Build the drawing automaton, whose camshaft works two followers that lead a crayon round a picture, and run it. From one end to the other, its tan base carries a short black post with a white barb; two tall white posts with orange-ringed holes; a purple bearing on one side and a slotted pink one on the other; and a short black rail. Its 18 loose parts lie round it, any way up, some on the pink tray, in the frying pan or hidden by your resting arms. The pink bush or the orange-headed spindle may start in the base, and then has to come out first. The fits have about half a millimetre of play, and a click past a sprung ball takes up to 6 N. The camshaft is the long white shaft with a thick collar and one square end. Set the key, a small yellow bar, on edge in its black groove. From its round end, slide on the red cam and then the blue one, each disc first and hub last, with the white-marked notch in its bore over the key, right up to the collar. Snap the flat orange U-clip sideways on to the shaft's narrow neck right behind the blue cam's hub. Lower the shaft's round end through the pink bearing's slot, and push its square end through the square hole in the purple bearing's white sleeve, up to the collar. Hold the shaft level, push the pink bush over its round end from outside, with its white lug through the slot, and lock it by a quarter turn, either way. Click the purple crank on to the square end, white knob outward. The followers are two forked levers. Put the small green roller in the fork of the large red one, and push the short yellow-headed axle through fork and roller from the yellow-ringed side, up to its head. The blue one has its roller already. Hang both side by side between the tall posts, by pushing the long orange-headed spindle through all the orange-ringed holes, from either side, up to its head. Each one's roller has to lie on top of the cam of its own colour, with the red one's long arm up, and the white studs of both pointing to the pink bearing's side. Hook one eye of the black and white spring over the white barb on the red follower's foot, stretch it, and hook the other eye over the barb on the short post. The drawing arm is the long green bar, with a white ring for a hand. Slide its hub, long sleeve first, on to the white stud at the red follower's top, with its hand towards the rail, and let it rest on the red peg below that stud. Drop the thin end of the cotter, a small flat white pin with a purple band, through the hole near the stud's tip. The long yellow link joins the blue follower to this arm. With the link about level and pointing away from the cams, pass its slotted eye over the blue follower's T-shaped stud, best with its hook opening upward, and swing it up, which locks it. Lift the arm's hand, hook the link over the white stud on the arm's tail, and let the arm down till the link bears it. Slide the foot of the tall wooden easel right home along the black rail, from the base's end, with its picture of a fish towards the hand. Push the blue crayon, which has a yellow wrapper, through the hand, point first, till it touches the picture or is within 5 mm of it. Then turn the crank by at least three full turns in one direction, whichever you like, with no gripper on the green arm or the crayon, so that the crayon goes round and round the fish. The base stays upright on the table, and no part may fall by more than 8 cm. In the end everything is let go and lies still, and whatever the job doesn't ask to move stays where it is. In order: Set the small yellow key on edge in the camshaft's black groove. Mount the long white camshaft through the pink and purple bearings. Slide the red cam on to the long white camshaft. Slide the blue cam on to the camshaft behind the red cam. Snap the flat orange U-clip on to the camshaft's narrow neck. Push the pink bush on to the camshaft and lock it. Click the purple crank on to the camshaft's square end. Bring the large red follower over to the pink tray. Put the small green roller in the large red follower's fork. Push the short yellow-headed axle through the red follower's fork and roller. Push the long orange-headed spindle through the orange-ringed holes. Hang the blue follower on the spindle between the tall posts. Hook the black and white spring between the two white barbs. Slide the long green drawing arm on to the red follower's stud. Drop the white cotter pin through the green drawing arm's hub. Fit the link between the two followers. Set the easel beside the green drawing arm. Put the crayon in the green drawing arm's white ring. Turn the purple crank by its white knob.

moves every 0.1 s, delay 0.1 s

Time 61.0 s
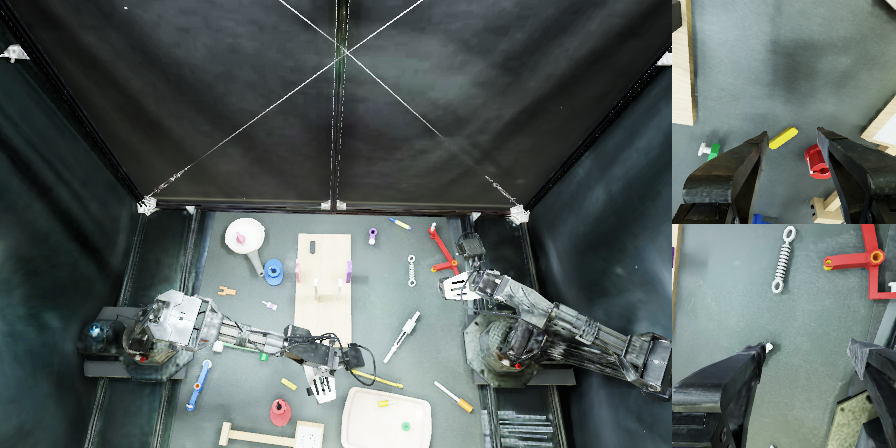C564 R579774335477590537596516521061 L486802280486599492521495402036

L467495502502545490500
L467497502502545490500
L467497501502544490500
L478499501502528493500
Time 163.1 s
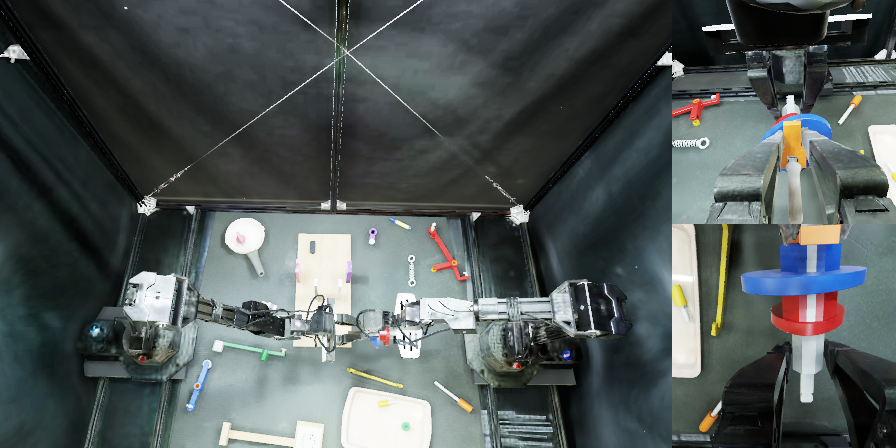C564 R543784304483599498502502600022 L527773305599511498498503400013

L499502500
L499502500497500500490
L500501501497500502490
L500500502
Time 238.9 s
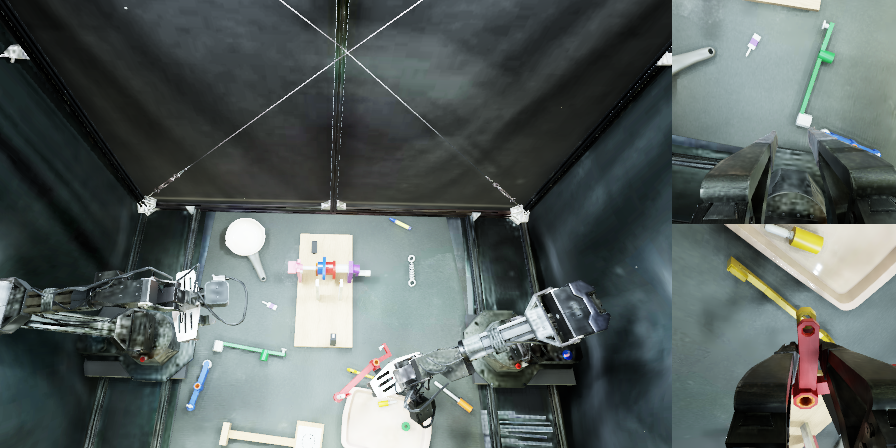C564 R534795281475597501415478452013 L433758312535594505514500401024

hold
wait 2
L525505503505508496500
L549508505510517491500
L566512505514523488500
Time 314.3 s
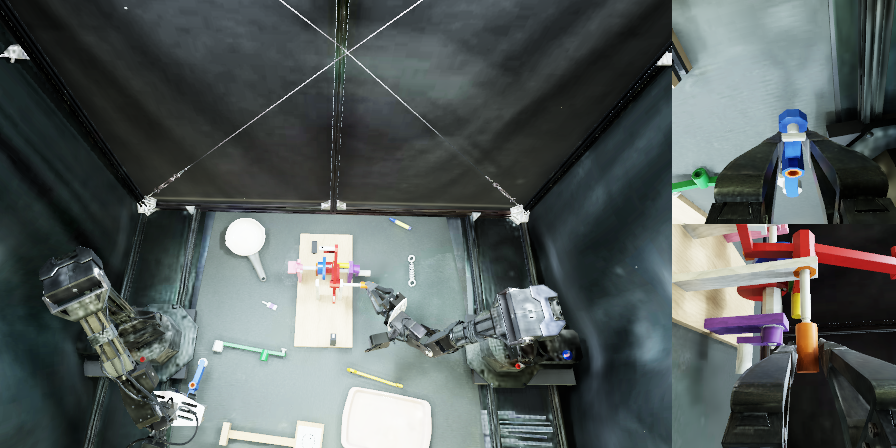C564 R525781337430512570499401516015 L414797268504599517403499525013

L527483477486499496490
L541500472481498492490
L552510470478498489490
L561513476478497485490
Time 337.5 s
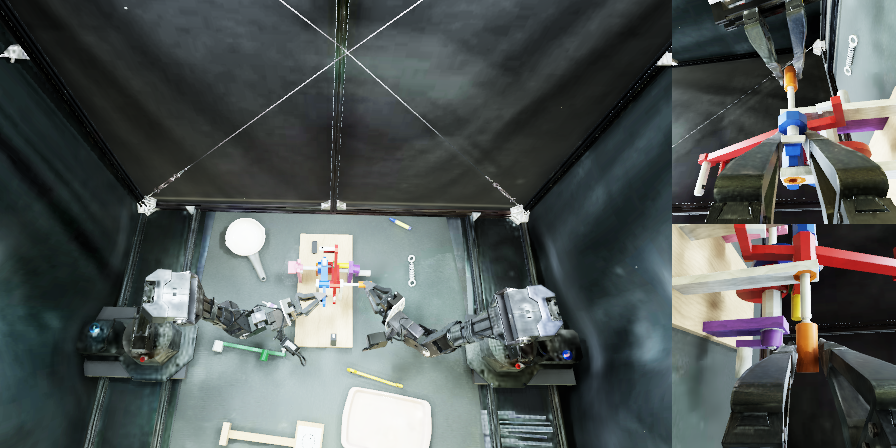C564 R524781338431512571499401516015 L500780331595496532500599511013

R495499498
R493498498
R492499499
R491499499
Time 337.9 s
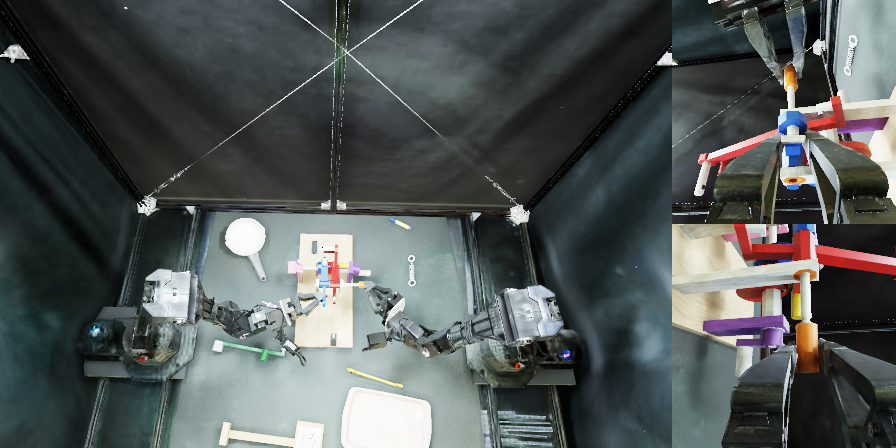C564 R524781338431513572499401516015 L500780331595496532500599511013

R490499499
R491499499
R492498498
R493499499
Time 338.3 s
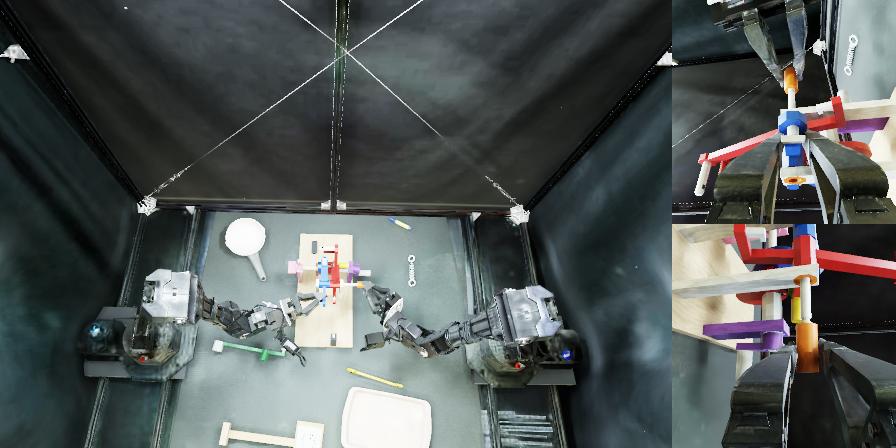C564 R523781338432513572499401516015 L500780331595496532500599511013

R494499499
R494499499
R494499499
R495499499
R496499499
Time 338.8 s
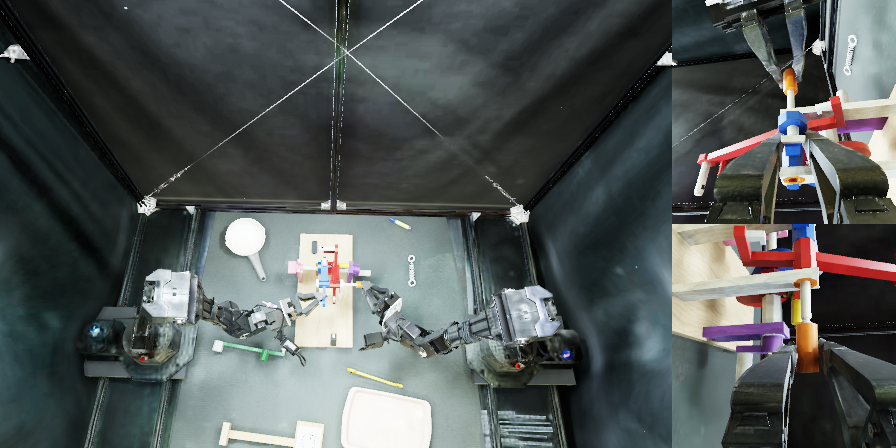C564 R522781338432512572499401516015 L500780331595497532500599511013

R498499499
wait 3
R499499499
R499498498500499500490
R495499499
R490499499
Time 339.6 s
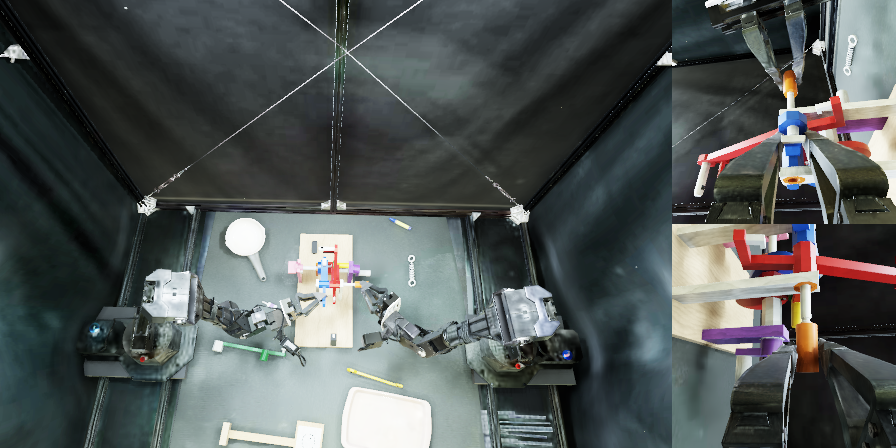C564 R522781338431513571499401516015 L500780331595497532500599511013

R488499499
R488500500
R490500500
R491500500
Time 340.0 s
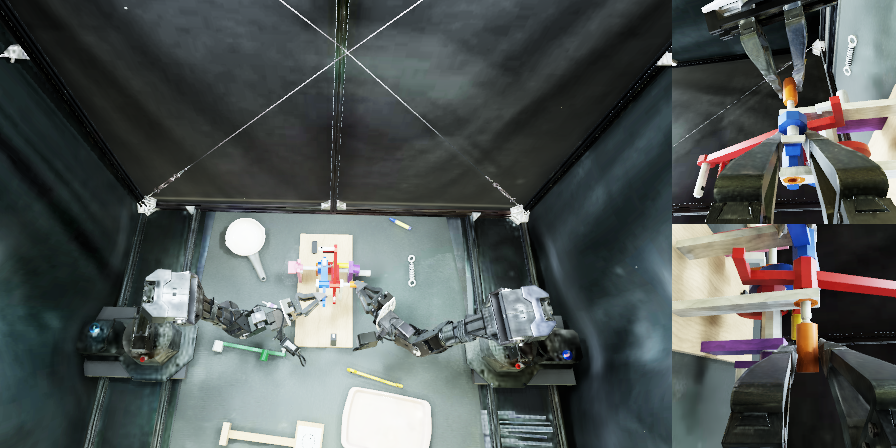C564 R518781338431513571498401516015 L500780331595497532500599511013

R492500500
R493500501
R494500501
R496500500
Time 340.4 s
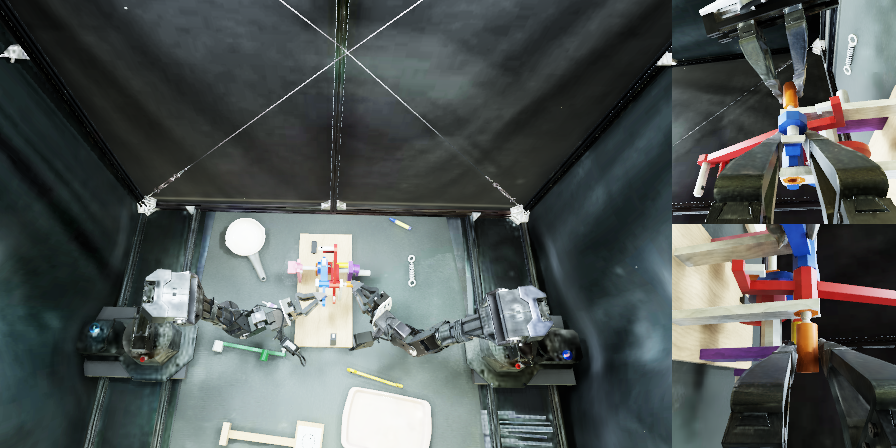C564 R516781338431513571498401516015 L500780331594497533500599511013

R497500500
R497500500
R497499500
R498500501
R497500500
R497500500
R497500500
R497500500
R497500500
R497500500
R497499500
R497500500
R497499500
R498499498
R499498497
R497499498
R495500499
R493500499
R491500499
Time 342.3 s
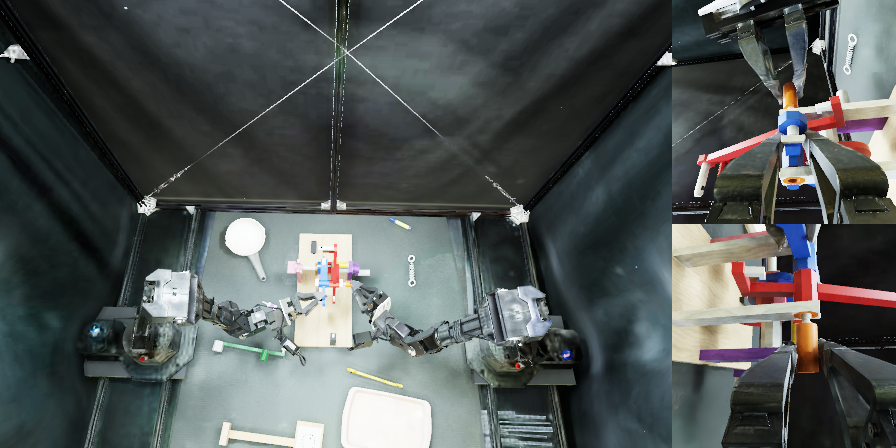C564 R515781338431512571498401516015 L500780331594497533500599511013

R493500499
R497500499
R498500499
hold
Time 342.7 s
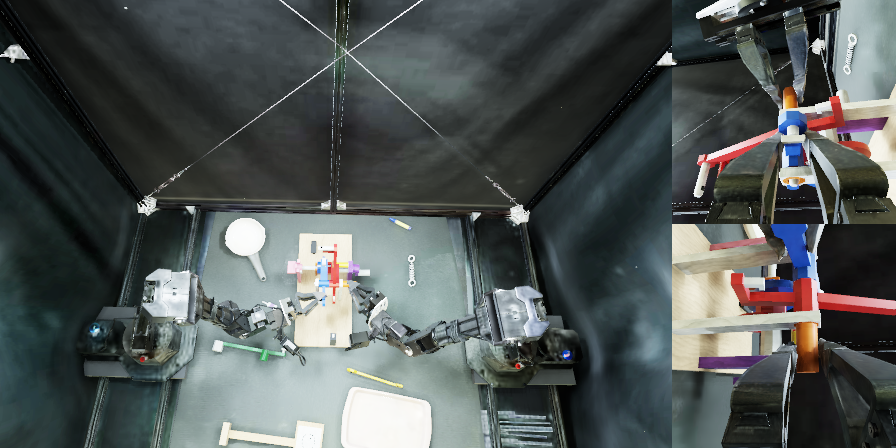C564 R513781338431512571498401516015 L500780331594497533500599511013

hold
R498500499
hold
hold
R498499499
R498499499
R498499499
R498500499
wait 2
R498500499
R499500499500500500516 L500500500500500500516
R501501501500500500516 L500500501500500500516
R507499494500500500513 L491501498500500500513
R514496489 L483503496
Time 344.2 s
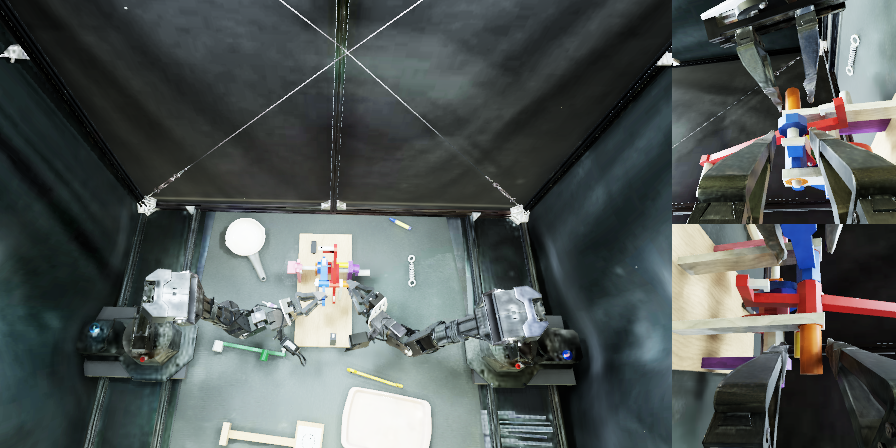C564 R513782338431513571497401516028 L500779331595495532501599512027

R524496489499504501500 L475507489499504501505
R530494491497507501500 L472510485499507501505
R539498512493516501500 L469513480499513502510
R544503529489523502500 L467518476499518503508
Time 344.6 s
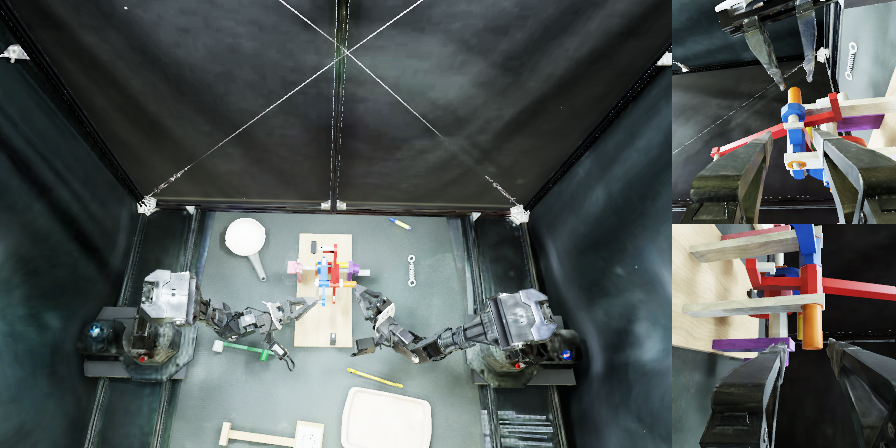C564 R520782335434515574498402518029 L493779326597494525503599512033

R554511545483532503500 L476518487499512503505
R562516553479538504500 L486514498498505503500
R567521548476542506500 L493511501498501503500
R566522539474544509500 L494511502498499504500
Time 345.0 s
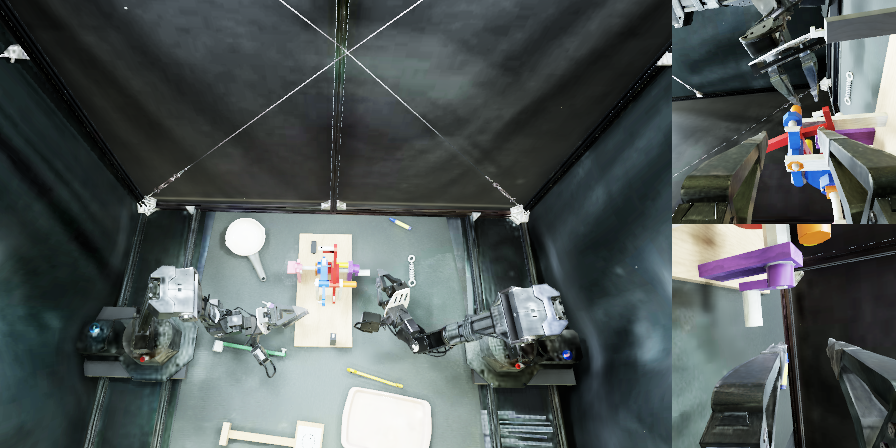C564 R537787348465531588510407536029 L488781320599492511506599513039

R560523525473543512500 L494511505498498504500
R556523516473543515500 L495510504498499504500
R547522505473542518500 L496510503498499504500
R540521498473541520500 L497506504
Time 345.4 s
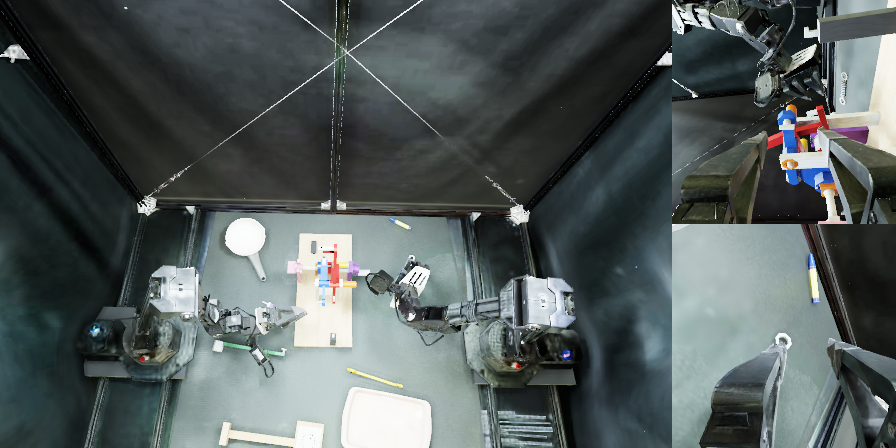C564 R557795357505557582544425549029 L487782320599495511504599511039

R527517492475540523500 L498503501
R518514488476539525500 L499501502
R506508487478538528500
R497504489479538530500
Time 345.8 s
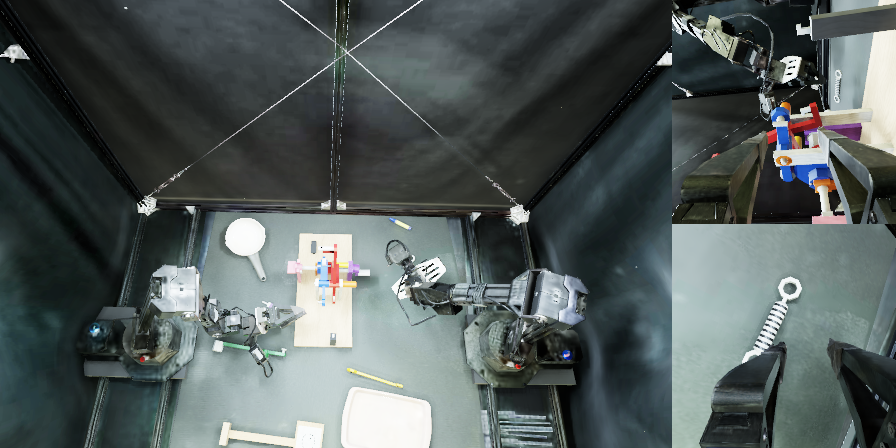C564 R567802355520582554582456536029 L486784321599496512502599511039

R486496493481537533500
R479491497483537534500
R483490500490524523500
R490493501496511512500
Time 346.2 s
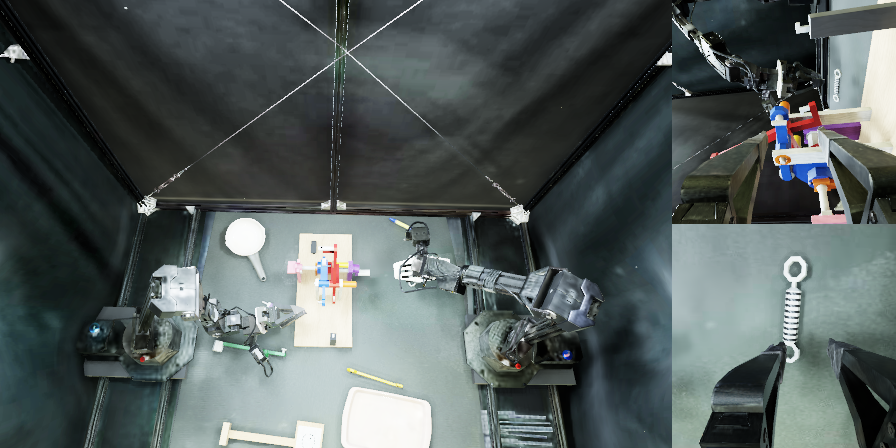C564 R564802353506596529600493500029 L486784321599497512502599510039

R495495499499503504500
R497496500
R497495500
R497495500
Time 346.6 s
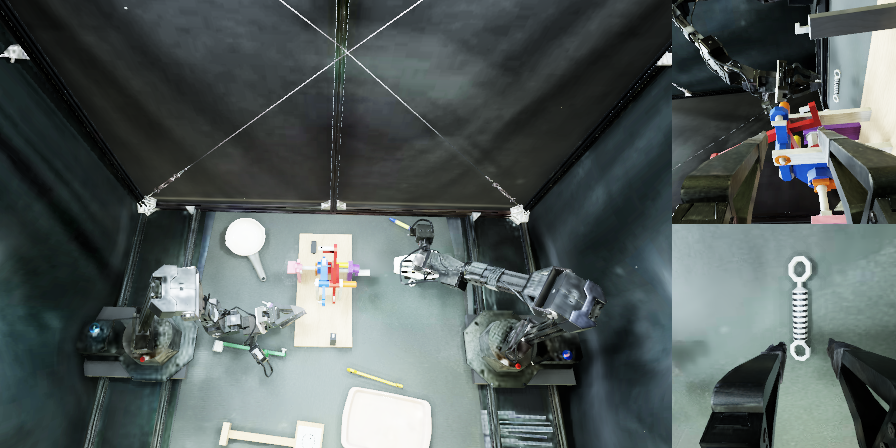C564 R563801353503597526600499495029 L486784321599497512502599510039

R498496500
hold
hold
hold
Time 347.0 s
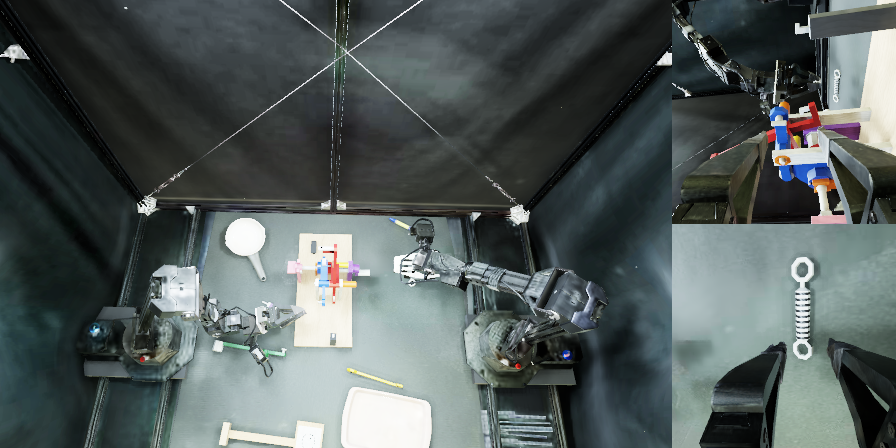C564 R562800354501596526600500494029 L486784321599497512502599510039

hold
R501514503
R502527508
R504534508
R507533506
R508526503498500497500
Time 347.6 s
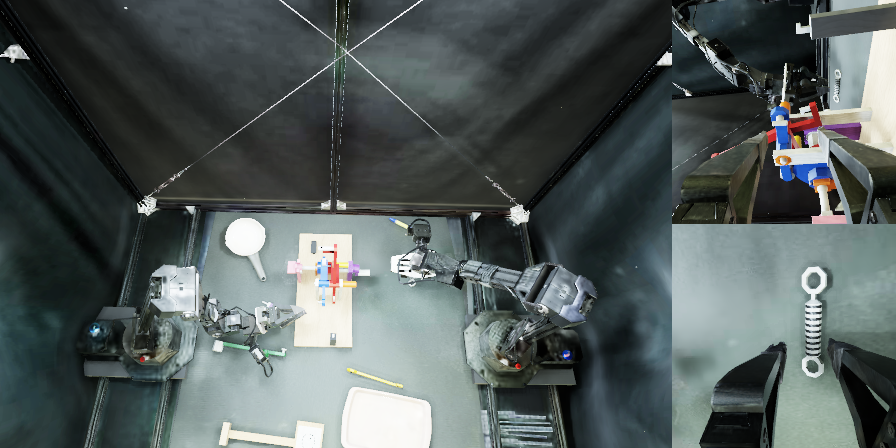C564 R560806356499596528600502495029 L486784321599497512502599510039

R508520500498500497500
R508513499
R507509498
R508508497
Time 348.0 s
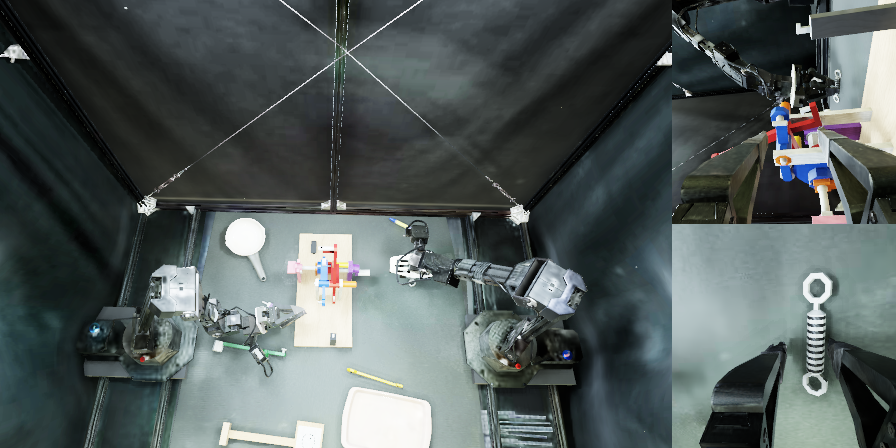C564 R561810357500596527600502495029 L486784321599497512502599510039

R508507497
R507507497
R508507497
R507505497
R505504498
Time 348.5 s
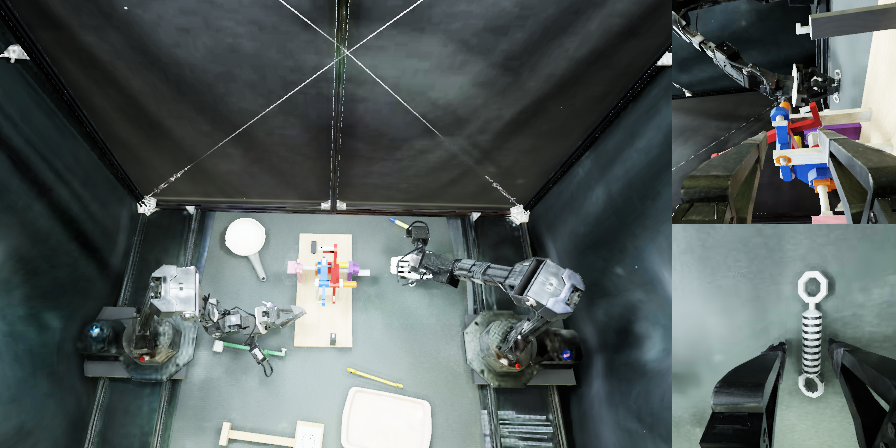C564 R562812357501596526600500495029 L486784321599497512502599510039

R502502499
hold
hold
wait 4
R499500500500500500470
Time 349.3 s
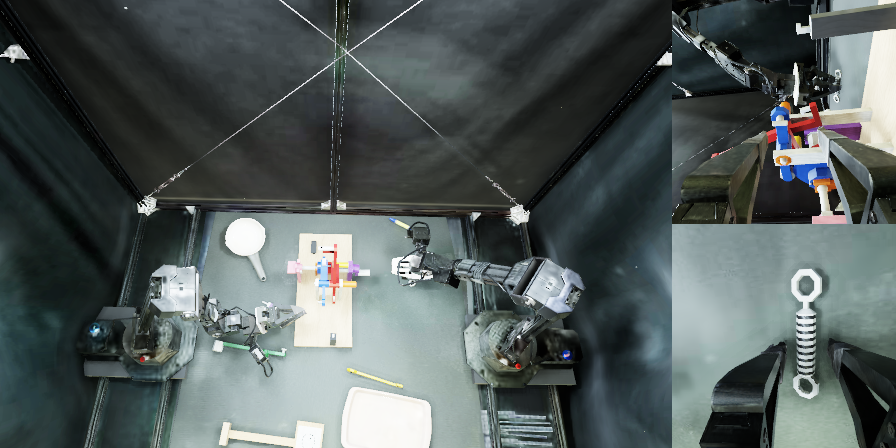C564 R563812357502597526600500495029 L486784321599496512502599510039

R500500500500500500470
R500489499500500500483
R500477499500500500488
R498466500500500501488
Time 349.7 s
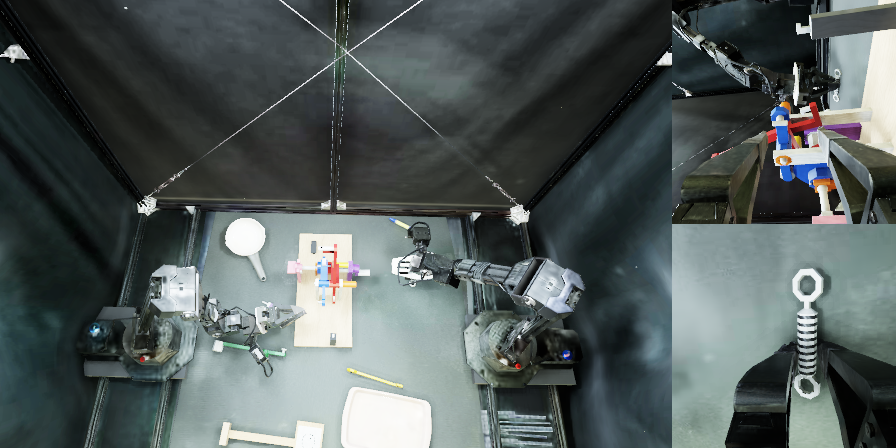C564 R563811356503597525600499494013 L486784321599496512502599510039

R495461502501500502488
R494472503
R494483503
R494491503
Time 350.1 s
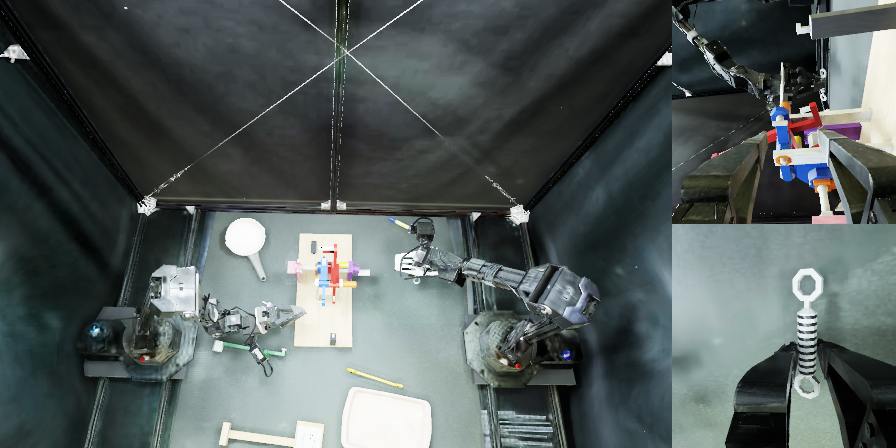C564 R564803356504597524600498493013 L486784321599496512502599510039

R494492504
R494492503
R494492504
R495494503
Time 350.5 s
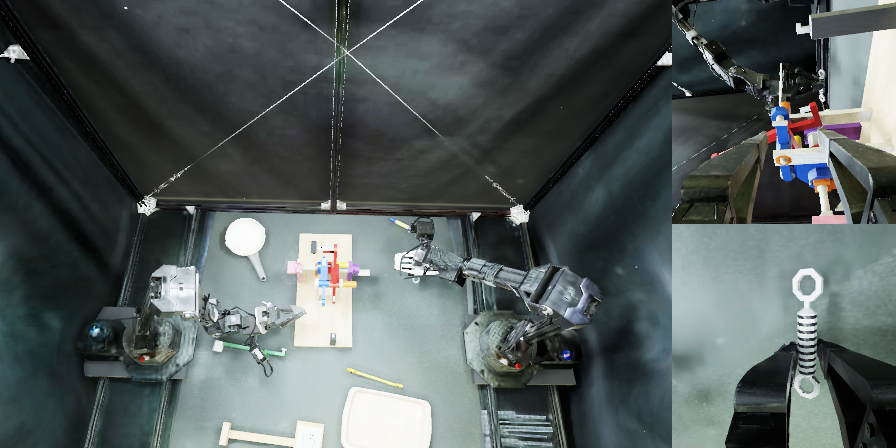C564 R563802356503597525600499493013 L486784321599496512502599510039

R497497502
R499498500
hold
hold
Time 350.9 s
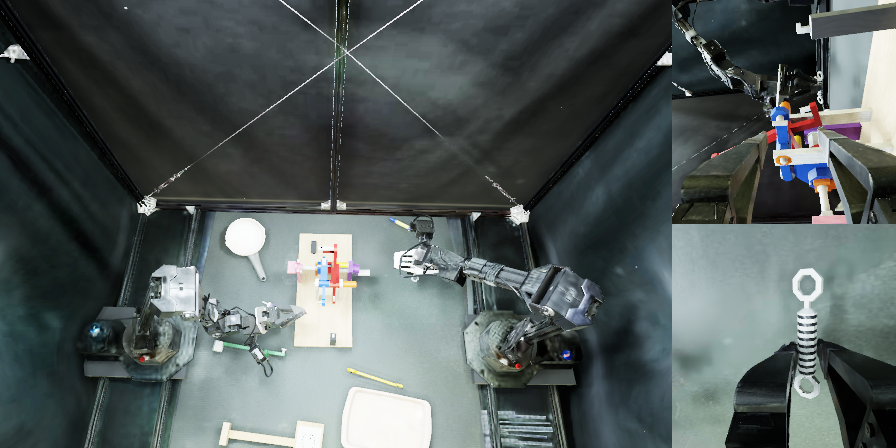C564 R563801357502597526600500494013 L486784321599496512502599510039

hold
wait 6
R477490490501500506490
R454479480502500512490
R439470469502499517490
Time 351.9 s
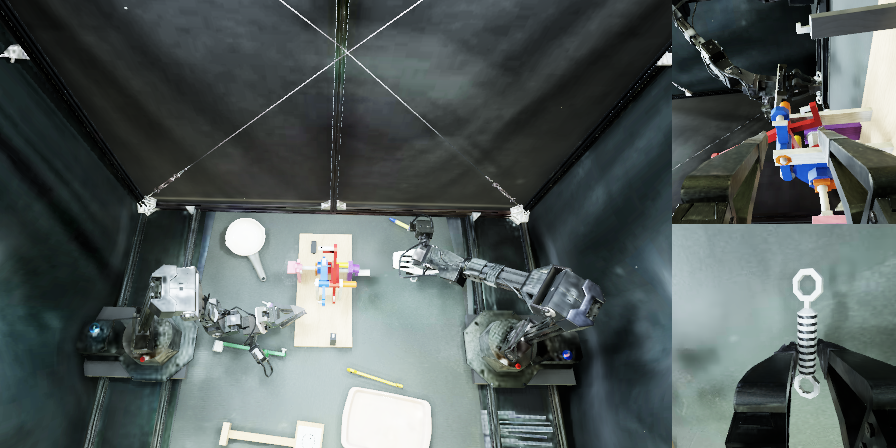C564 R559799355499596526600503493013 L486784321599496512502599510039

R438468463501499518490
R442466459499499518490
R445465457498499517490
R450464452497499517490
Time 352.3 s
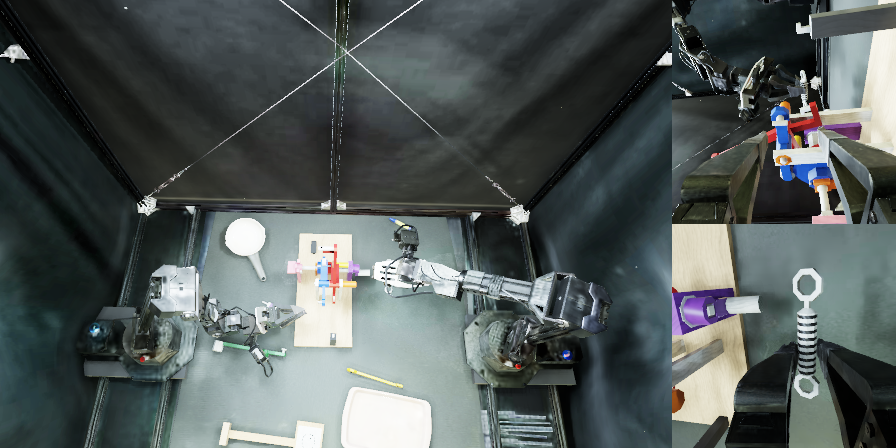C564 R539788343479594527597523494013 L486784321599496512502599510039

R453464449496499517490
R457468449494498515490
R459472452493498514490
R459484464494499511490
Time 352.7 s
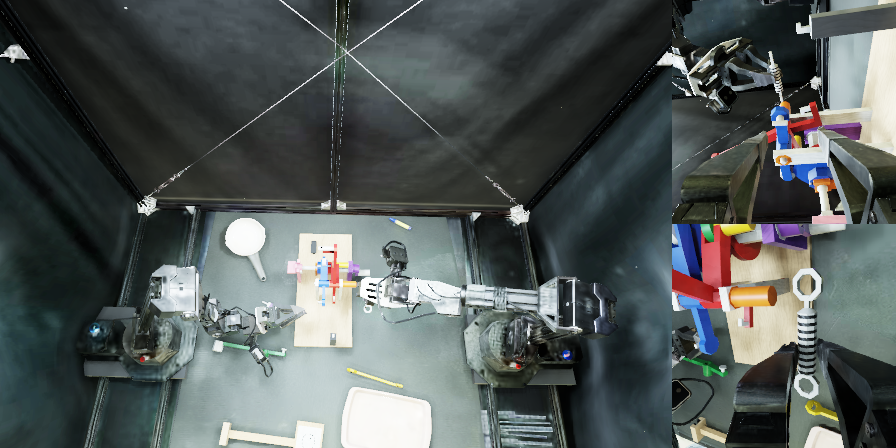C564 R523777326462590522591541493013 L486784321599496512502599510039

R457494473495499510490
R453513489497499506490
R452527501497499504490
R467522504
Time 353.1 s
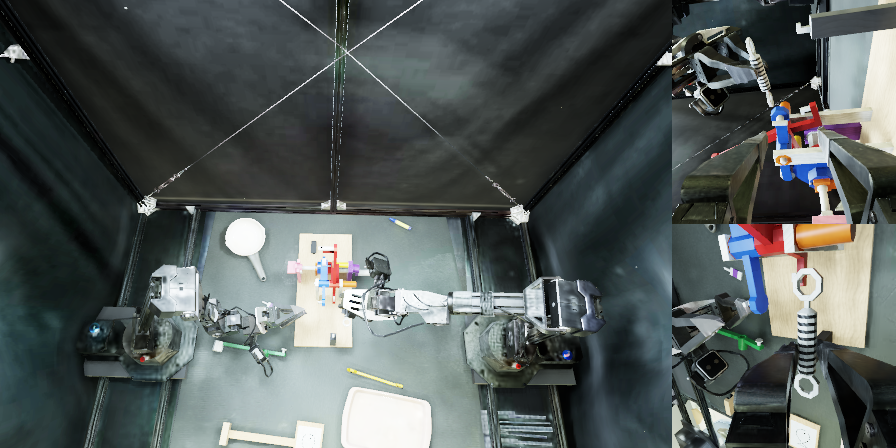C564 R508777318452586517587549492013 L486784321599496512502599510039

R484512503
R493503503
R497501502
R497502502
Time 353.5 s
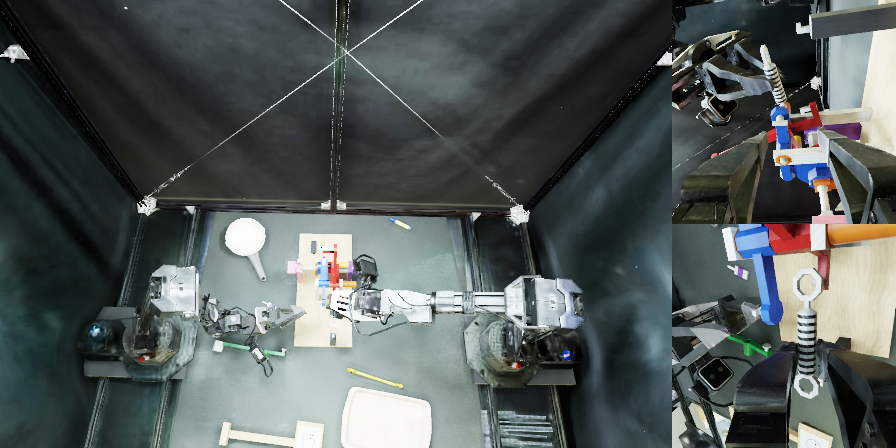C564 R503781319451586515586550491013 L486784321599496512502599510039

R498502502
R498501501
hold
hold
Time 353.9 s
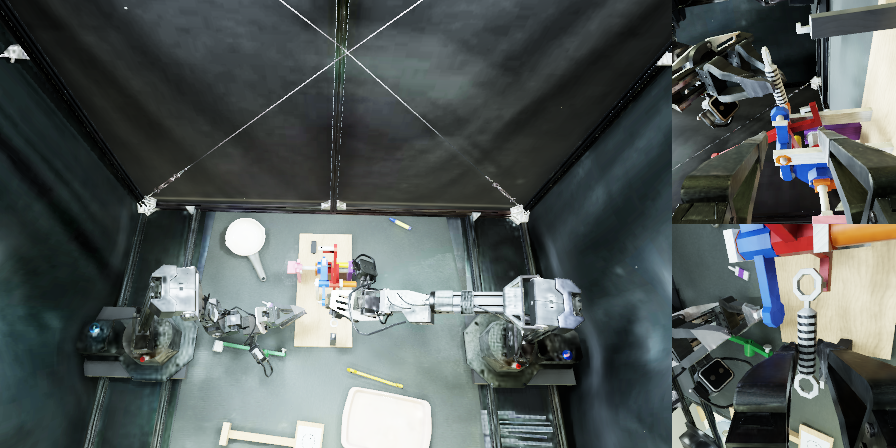C564 R502781319451586515586551491013 L486784321599496512502599510039

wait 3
R500505500
R500511500
R501513499
R503515499
R505515498
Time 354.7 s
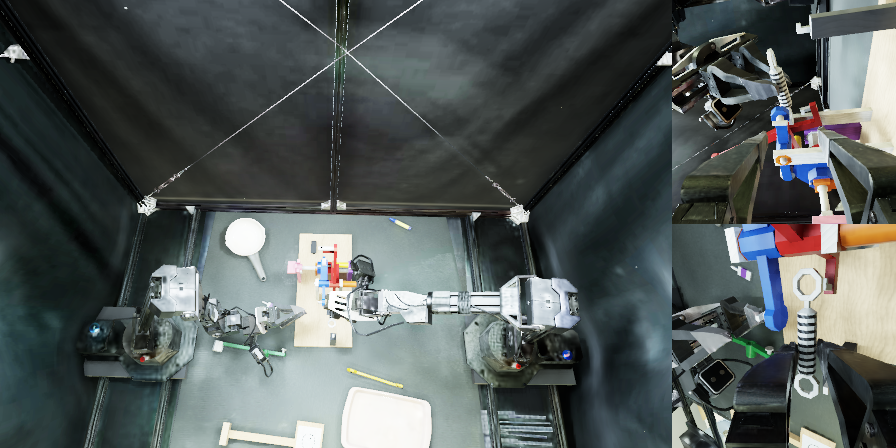C564 R501783319450585516585552492013 L486784321599496512502599510039

R505514497
R505513496
R506513496
R506511496
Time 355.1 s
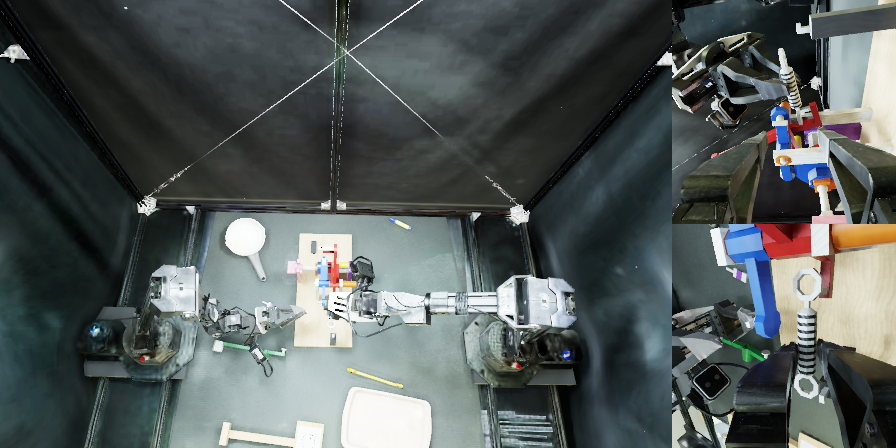C564 R501785320449585516585552492013 L486784321599496512502599510039

R506508495
R506508495
R506508495
R507508495
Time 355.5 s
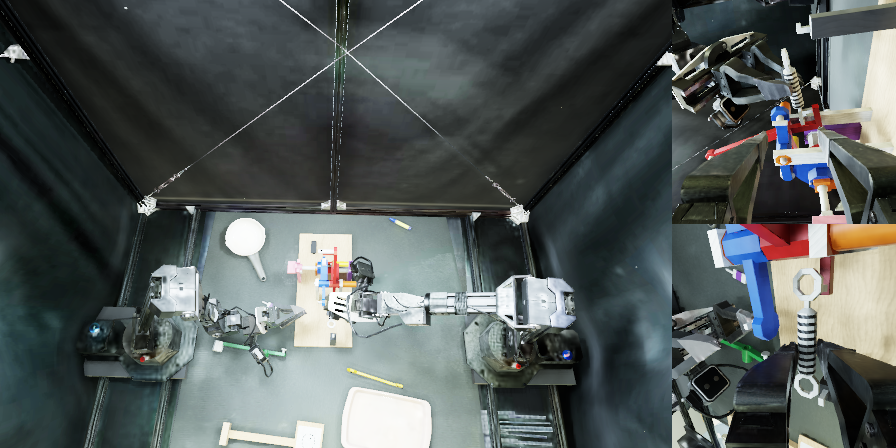C564 R501786320449585516585552492013 L486784321599496512502599510039

R506508495
R505506495
R503504495
R503503497
